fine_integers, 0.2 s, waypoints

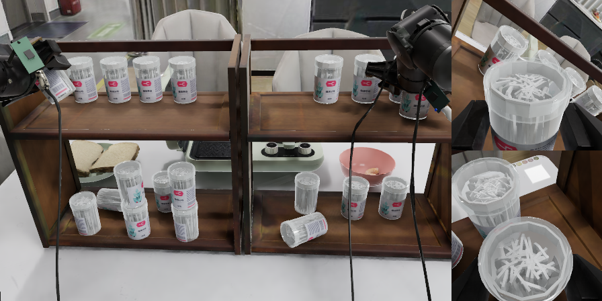R 453 -301 318, 71 -32 -62, -43 -90 -2, 49. L 378 314 378, 94 -13 -32, 7 -83 55, 49. Camera -249 -31 604, 86 8 -50, 7 -100 -3
45306,-30072,31838,26176,-5997,12640,4935,37828,31427,37834,21853,5286,15047,4890

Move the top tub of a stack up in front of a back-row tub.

46124,-30361,33080,25638,-5653,13354,3902,41157,32279,37536,21483,5132,18659,3870
